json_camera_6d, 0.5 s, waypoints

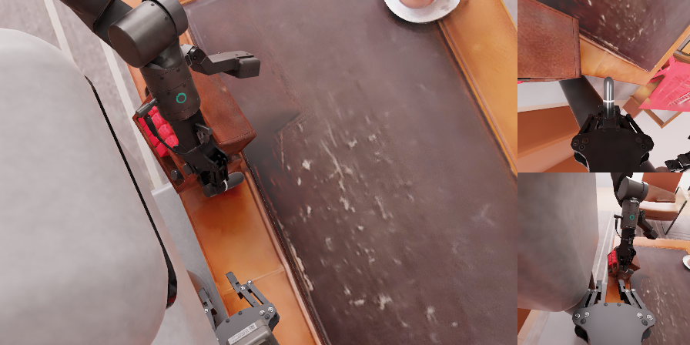R -46 140 740, -47 -67 57, 86 -51 10, 31. L -67 15 909, 24 72 65, 71 32 -62, 19. Camera 1124, 0 -20 -98
{"right": {"position": [-0.046, 0.140, 0.740], "rotation": [-0.221, -0.537, -0.814, 0.855, -0.508, 0.102], "gripper": 0.031}, "left": {"position": [-0.067, 0.015, 0.909], "rotation": [0.657, -0.618, 0.432, 0.713, 0.323, -0.622], "gripper": 0.019}}

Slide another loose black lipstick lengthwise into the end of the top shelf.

{"right": {"position": [-0.046, 0.140, 0.740], "rotation": [-0.222, -0.538, -0.813, 0.855, -0.509, 0.103], "gripper": 0.031}, "left": {"position": [-0.136, -0.029, 0.915], "rotation": [0.695, -0.550, 0.463, 0.718, 0.487, -0.498], "gripper": 0.000}}
